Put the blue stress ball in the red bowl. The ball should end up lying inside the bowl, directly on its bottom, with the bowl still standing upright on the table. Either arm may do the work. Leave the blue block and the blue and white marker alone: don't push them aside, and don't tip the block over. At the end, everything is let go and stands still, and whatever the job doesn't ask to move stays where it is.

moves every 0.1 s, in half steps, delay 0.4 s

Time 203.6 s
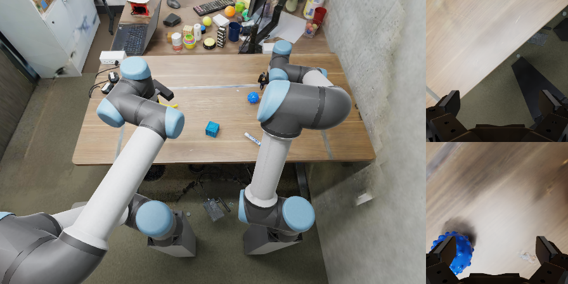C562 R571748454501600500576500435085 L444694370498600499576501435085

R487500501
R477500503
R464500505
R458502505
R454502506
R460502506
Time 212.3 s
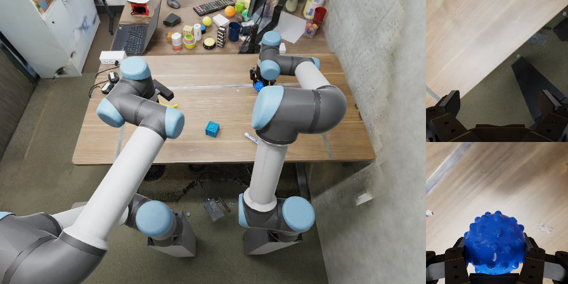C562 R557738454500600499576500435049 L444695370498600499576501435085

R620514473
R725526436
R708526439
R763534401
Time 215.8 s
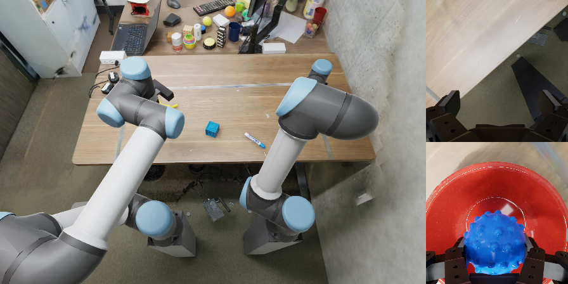C562 R610754432500600500576500435049 L444695370498600499576501435085

R496516499
R496514501
R496514501
R496514501
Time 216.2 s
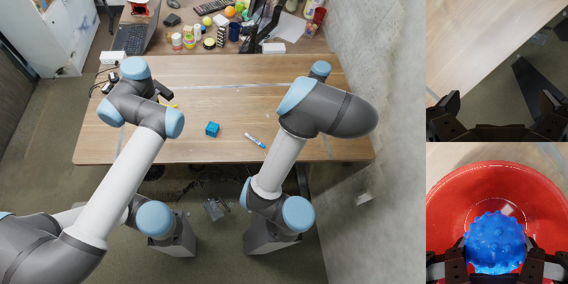C562 R610757432500600500576500435049 L444695370498600499576501435085

R496514499
R496514499
R496514499
R496514499
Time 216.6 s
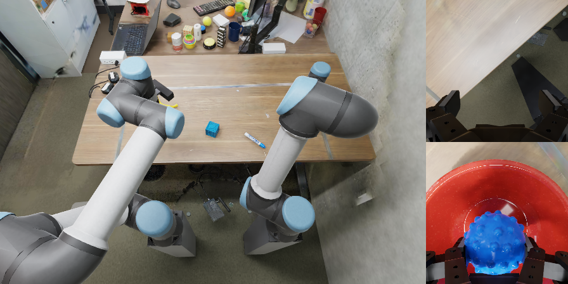C562 R610758432500600500576500435049 L444695370498600499576501435085

R496514499
R496514499
R496514501
R496514501
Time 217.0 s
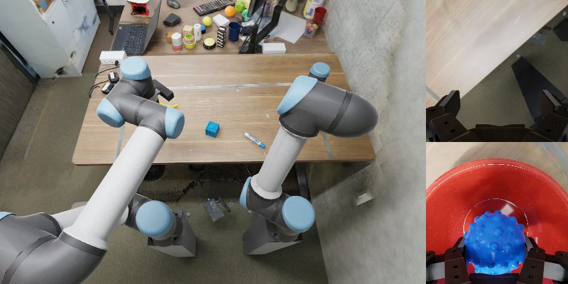C562 R610759432500600500576500435049 L444695370498600499576501435085

R498512502
R496510499
R496508499
R496506499
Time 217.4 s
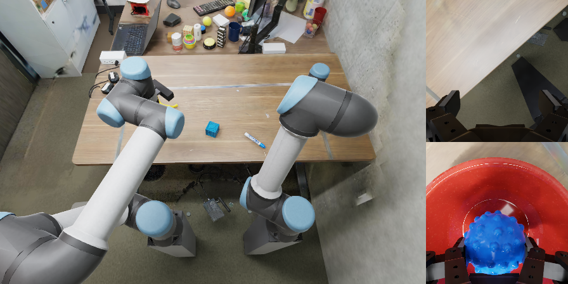C562 R610760432500600500576500435049 L444695370498600499576501435085

R496506499
R498506500
R498504500
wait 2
R500498500500500500526
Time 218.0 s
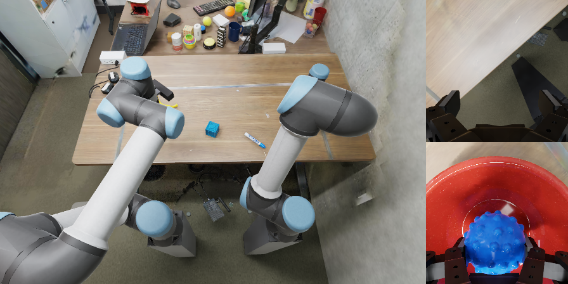C562 R609761432500600500576500435049 L444695370498600499576501435085

R500496500500500500526
R500494500500500500526
R500492500500500500526
R500466502500500500525
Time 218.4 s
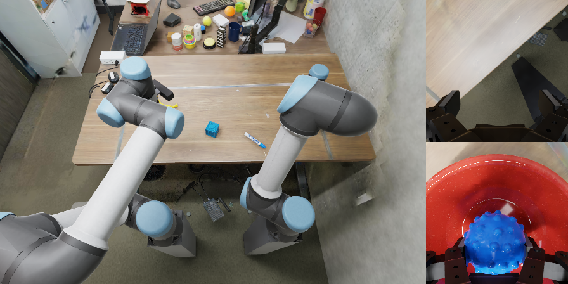C562 R609761432500600500576500435049 L444695370498600499576501435085

R502438502500500500512
R502398502
R502366502
R502354502
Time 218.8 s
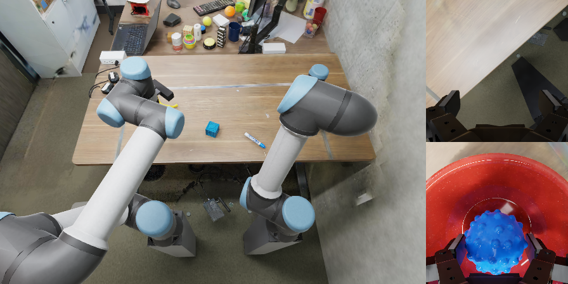C562 R609761432500600499576500435074 L444695370498600499576501435085

R502352502
R502374502
R502394502
R502426502
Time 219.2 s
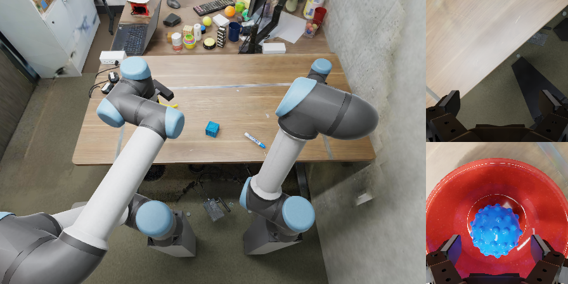C562 R609752432499600499576500435075 L444695370498600499576501435085

R502450502
R502470502
R502480502
R502488502
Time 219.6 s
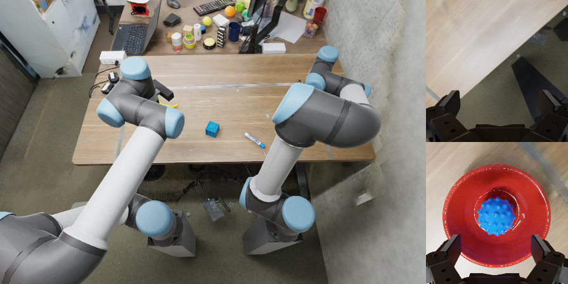C562 R609736432499600499576500435075 L444695370498600499576501435085

R502494500
hold
hold
hold
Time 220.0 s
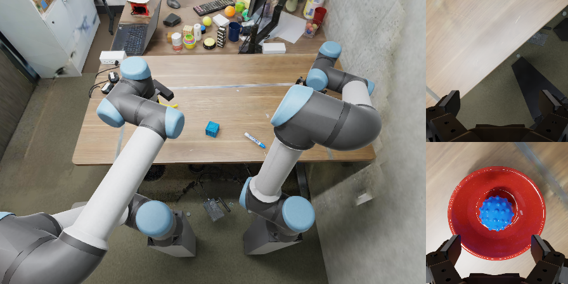C562 R609732432499600499576500435075 L444695370498600499576501435085

R500504500
R500504500
R500504500
R500504498
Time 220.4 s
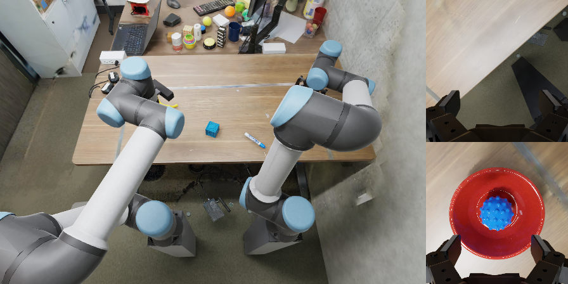C562 R609732432500600499576500435075 L444695370498600499576501435085

R500504498
R498504498
R500504498
hold
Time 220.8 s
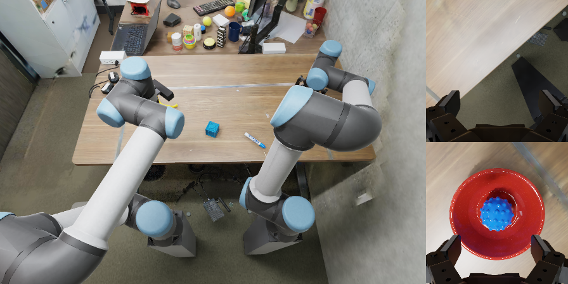C562 R609732433500600500576500435075 L444695370498600499576501435085

hold
hold
hold
hold
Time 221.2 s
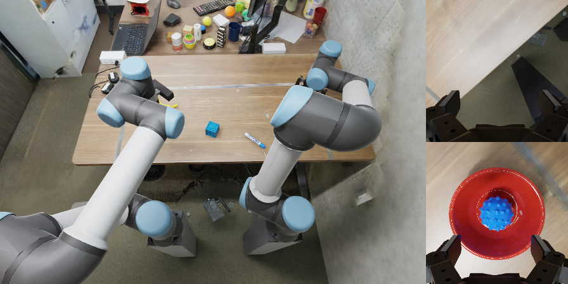C562 R609732432500600499576500435075 L444695370498600499576501435085

hold
hold
hold
hold
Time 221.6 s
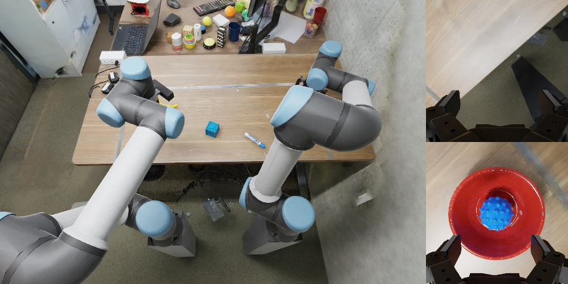C562 R609732432500600499576500435075 L444695370498600499576501435085

done
